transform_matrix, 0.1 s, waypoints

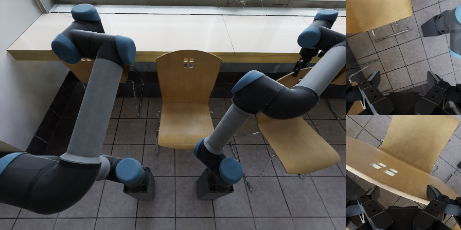R 503 -688 94, -13 -20 -97, -63 77 -7, 85. L 340 316 168, 0 0 -100, -94 34 0, 84. Camera -192 48 684, 55 -1 -83, 0 -100 1
right matrix: -0.763 -0.633 -0.133 0.503 -0.604 0.771 -0.202 -0.688 0.231 -0.074 -0.970 0.094; gripper: 0.085
left matrix: -0.335 -0.942 -0.001 0.340 -0.942 0.335 0.000 0.316 0.001 0.001 -1.000 0.168; gripper: 0.084

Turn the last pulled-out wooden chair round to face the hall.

right matrix: -0.782 -0.613 -0.115 0.518 -0.588 0.786 -0.188 -0.703 0.206 -0.079 -0.975 0.094
left matrix: -0.332 -0.943 -0.002 0.340 -0.943 0.332 -0.002 0.316 0.002 0.001 -1.000 0.168; gripper: 0.085
